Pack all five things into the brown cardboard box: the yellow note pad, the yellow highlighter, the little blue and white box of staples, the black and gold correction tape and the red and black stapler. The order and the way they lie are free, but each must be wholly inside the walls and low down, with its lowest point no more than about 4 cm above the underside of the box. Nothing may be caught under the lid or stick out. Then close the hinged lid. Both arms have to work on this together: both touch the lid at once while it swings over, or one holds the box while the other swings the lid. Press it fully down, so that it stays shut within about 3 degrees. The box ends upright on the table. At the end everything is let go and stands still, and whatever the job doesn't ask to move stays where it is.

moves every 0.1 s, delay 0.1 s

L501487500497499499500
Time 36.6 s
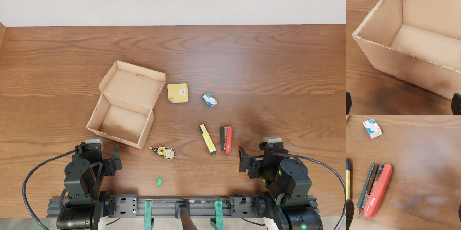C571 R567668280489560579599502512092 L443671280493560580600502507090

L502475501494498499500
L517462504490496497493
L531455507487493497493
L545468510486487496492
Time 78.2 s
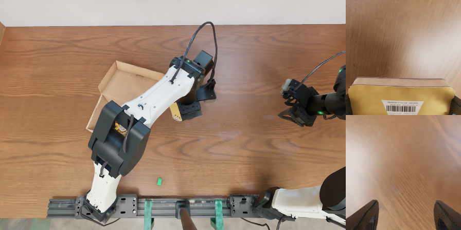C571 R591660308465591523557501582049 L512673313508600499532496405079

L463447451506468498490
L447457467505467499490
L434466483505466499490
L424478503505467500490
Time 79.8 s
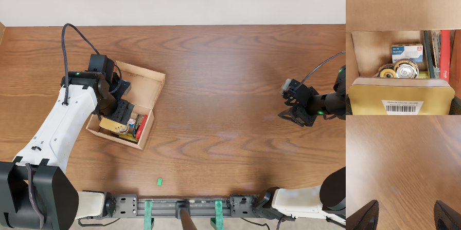C571 R591660308465591523557501582049 L455665305505600507594498467079

L492495502502497502490
L494495502502498502490
L496495502
L497496502
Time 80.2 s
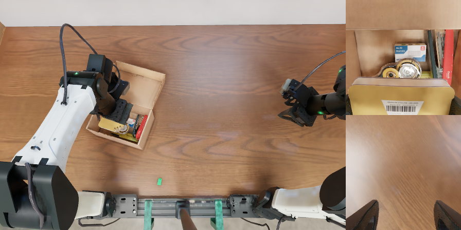C571 R591660308465591523557501582049 L454665305504600507595499469079

L498496502
L499496501
L500496501
L500496501
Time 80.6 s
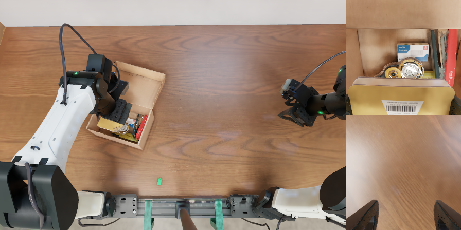C571 R591660308465591523557501582049 L453665305502600507595500469079

L500497501
L500498501
hold
hold
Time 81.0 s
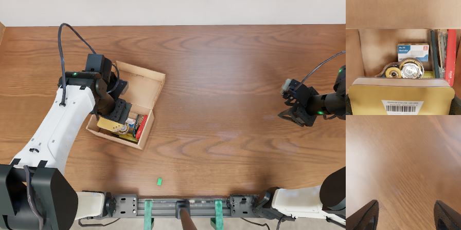C571 R591660308465591523557501582049 L453665305502600508595500469079

R486506499500499504500 L500513498499500500490
R472512499500499507500 L499528495498500500490
R451514504504499511493 L499544490496500500490
R433509509508498515493 L499553487494500500490
R422506512510499519489 L499548488493500500490
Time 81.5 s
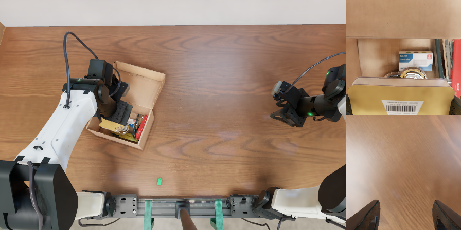C571 R586664309463590523555501583047 L453670307503599512595501469079

R417508512509500522492 L500542486492500500490
R415516508505501524489 L500528488493500500514
R414521505500501525492 L500519489494501500512
R416520503498501525490 L500515491495501500511
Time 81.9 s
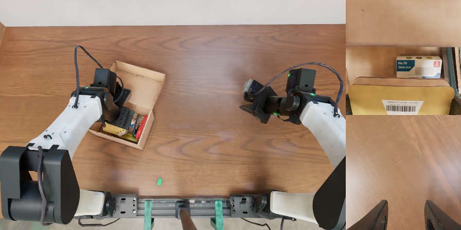C571 R558669318447576538550492586031 L453680306503599511595501469085

R418521502497501525493 L500514490494500500500
R420526499495501524489 L501496495497500500500
R422528498493501523492 L501478501500500500500
R422526502494500522490 L501470503497489498495
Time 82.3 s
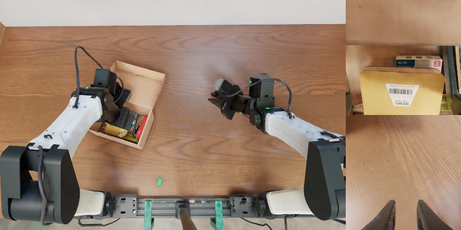C571 R531672325430555546548489587018 L453680304503600509595500469090

R423523508495500521493 L502465509496478496495
R430526508495501518494 L502465509494467495491
R436525512496502516500 L502467506491461494493
R458526512497503513494 L502471504490458493490
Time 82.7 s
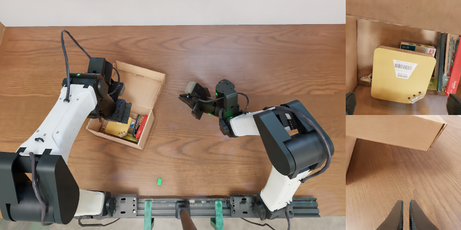C571 R504679328417535544545494589005 L452668305502600502599498490081

R477529508497504510500 L501475502490456492493
R493523505496504506500 L498480498489455492490
R496513503496503503500 L495484496489455491493
R496502503498502502500 L491490489488455491490
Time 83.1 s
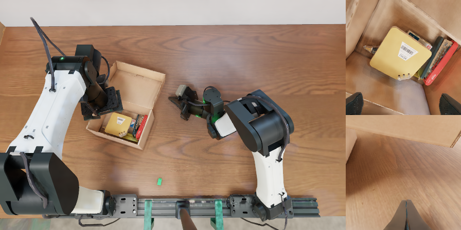C571 R497687330415527544546500589000 L450659303509599494594494533068

R495499503 L489494483488456491493
R496500502 L486498481488457492490
R496500501 L485500480488457492493
R497502501 L486504478487457491490
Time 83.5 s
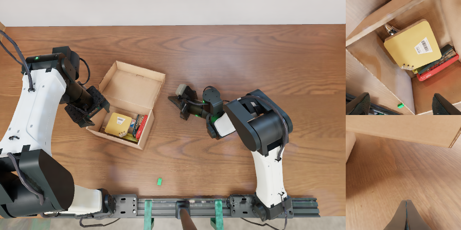C571 R496686330414526545547501589000 L443657299519598489569495572055

R498503500 L488506479488458491493
R500502500 L493525483490470493500
L498542487492482494500
L503540493496492496500
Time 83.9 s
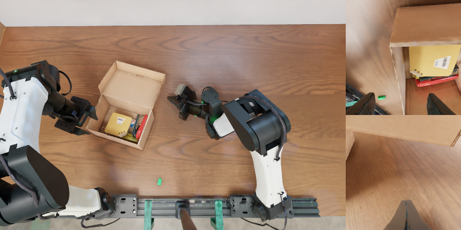C571 R496687331415526545547501588000 L437662293529595488536500593047

L505532496497496496500
L505518497497498496500
L506511496497499496500
L505507496497499497500
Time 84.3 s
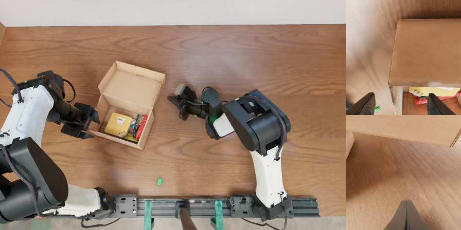C571 R496687331415526546547501588000 L437671293529595490532500595047

L505506496497499497500
L505506497497499497500
L505506497497499497500
L505505497497499497500
L503503498
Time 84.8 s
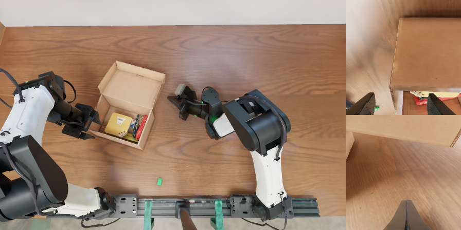C571 R496687331415526546547501588000 L437672293531594489531501595047

L502501499
hold
hold
hold
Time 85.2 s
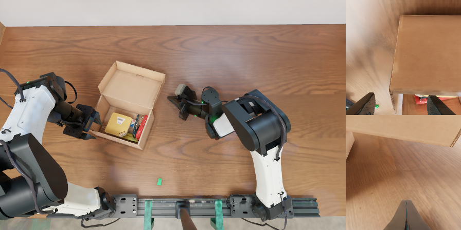C571 R496687331415526546547501588000 L438672292532594488531502595047

hold
R489500504 L500498500501500501460
R477500507 L499495500503500501460
R468500511 L499495500503501501476
R467502512 L499495501503501501494
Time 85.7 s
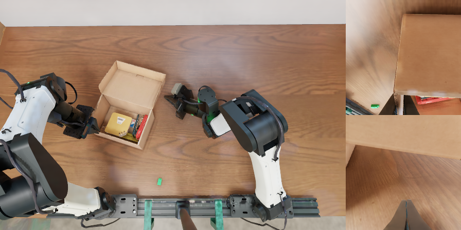C571 R491686331414525545546500589000 L438672292533594487531502595004

R480496513500502500500 L499494501503501501500
R492488513501503501500 L499494501503500501500
R505477518501503501500 L499494502503500501500
R510467523500503501500 L499495502503500501499
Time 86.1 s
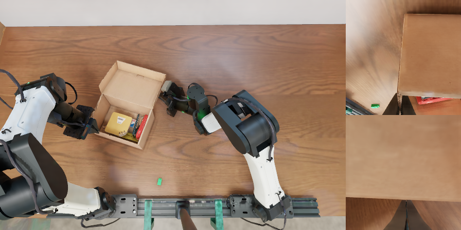C571 R484686334414526544546500589000 L438672292533594488531502595002

R510447525503503502500 L498496501
R508428526506502504500 L499496500
R500416512507500504500 L498496501
R494411499507498504500 L498497501
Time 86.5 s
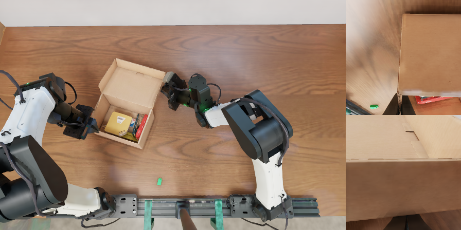C571 R487678338417531546549503587000 L438672292532594489531500595002

R491412480506498504500 L499498501
R488418465505499504500 L501498501
R484435449504499503500 L501498501
R483455441 L501499501
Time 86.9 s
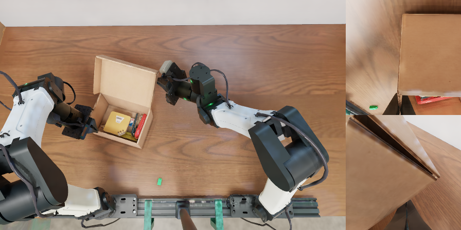C571 R484654332415528545547501588000 L437672292531594490530500596002

R487475450 L501499501
R491483461
R496486478501503502500
R500488487501503502500
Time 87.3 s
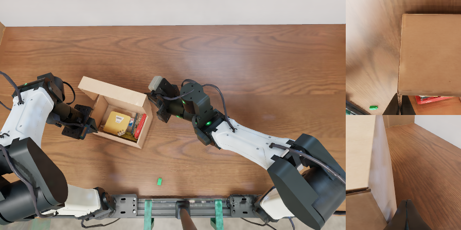C571 R479648316415529544546500589000 L437671292531594490530500595002

R504493496500503501500 L500499505500500500531
R505496497 L499499509500500500531
R504495497 L499485509501500500524
R504495497 L499472506502500501507
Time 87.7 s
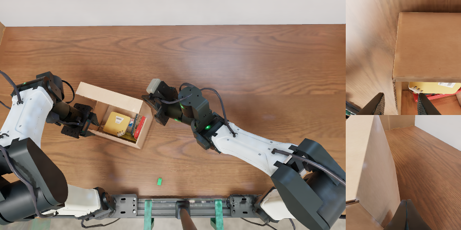C571 R477646314415527545546500589000 L437671293531595491531499595031

R504495497 L495461495501500501512
R504495497 L489453487502499502510
R501496491 L479470470501499502507
R498499486 L469491456500499502500
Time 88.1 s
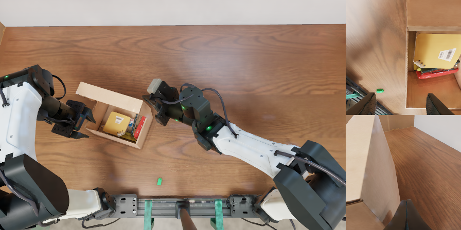C571 R478645313415527545547500588000 L437658290533594490532499595046

R494506477 L471506456496501501500
R492509472 L477513461493503500500
R489525464499501499500 L486512476494504500500
R488539461498501498500 L492509485495504500500
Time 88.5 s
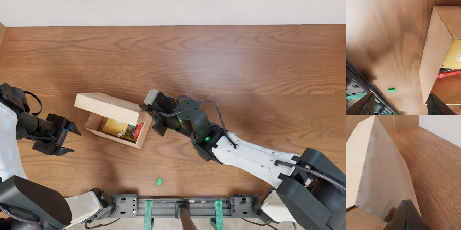C571 R475647304414526544546500589000 L428655279533594494528497596048

R491550466497502497500 L496507490495503501500
R494560474497503496500 L497507491495501501500
R499558486497504495500 L497507492495500501500
R501551492497504495500 L497506492495499501500
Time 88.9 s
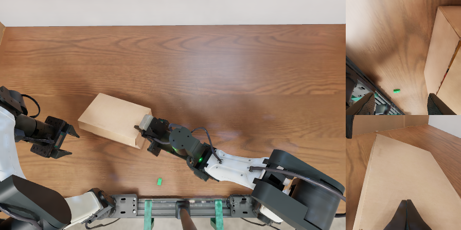C571 R471658291413524543544499590000 L428655277533594492532497595048

R503537498497504496500 L497505494496499501500
R504529498498503496500 L498504496497499500500
R502520498499502498500 L499503498
R500515498500501500500 L500502499
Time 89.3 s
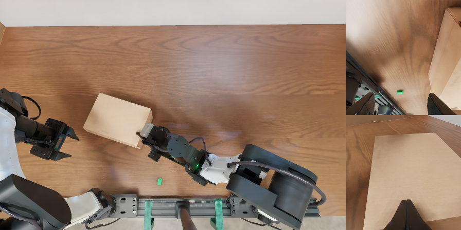C571 R471666290415526545547499588000 L427656276532594490532499595048

R500515498
R501515499498500497500
R502516499498500496500
R501515499498500497500
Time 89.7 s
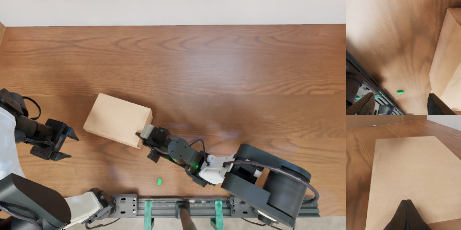C571 R471666289414523546547499588000 L427656275532594489532500595048

R502515499498500496500
R502515499498500496500
R502515499498500496500
R501514499498500497500
R502499499499500498500
R503485499
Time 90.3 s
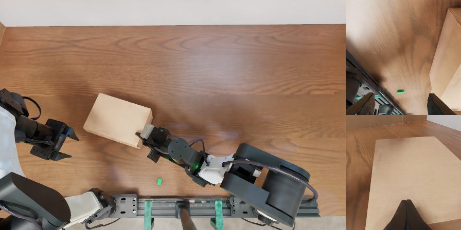C571 R471666289414522546547499588000 L427657275533594489531500595048

R513473495500500499536
R522462493501500502536
R528455491503500504540
R531452492503500506538
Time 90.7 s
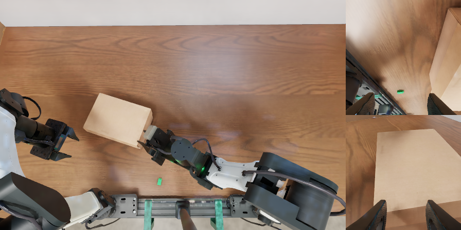C571 R476663286416530545547500588041 L427657275533594489531500595048

R526464494503499504540
R521477497502499502527
R511486498501499502512
R505488500502498502500
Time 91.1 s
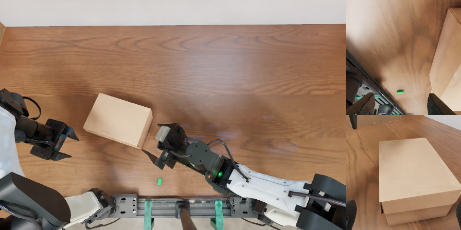C571 R484655284416529546548500588089 L427657275533594489531500595048

R502488501502498503500
R502488501502498503500
R501487501503499503500
R501487501503499503500
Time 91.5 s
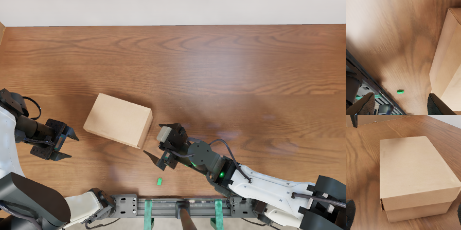C571 R485655284416529546548500588090 L427657275533594489531500595048

R501489501502499502500
R500493501
R500497500
hold
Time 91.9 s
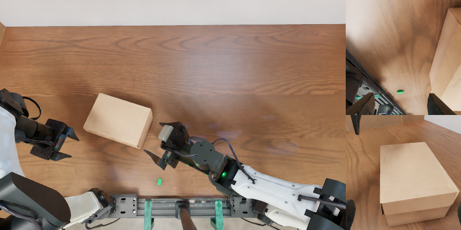C571 R485653284415527546547500588090 L427657275533594489531500595048

hold
hold
hold
hold
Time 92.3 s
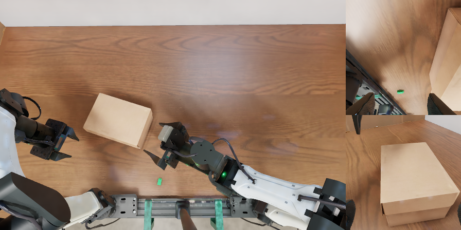C571 R485653284415527545547500588090 L427657275533594489531500595048

hold
hold
hold
hold
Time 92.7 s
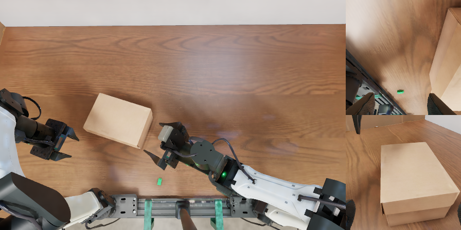C571 R485653284415527545547500588090 L427657275533594489531500595048

hold
hold
hold
hold
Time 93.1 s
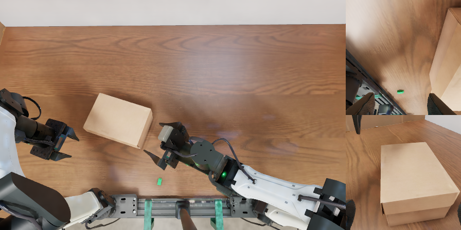C571 R485653284415527545547500588090 L427657275533594489531500595048

done
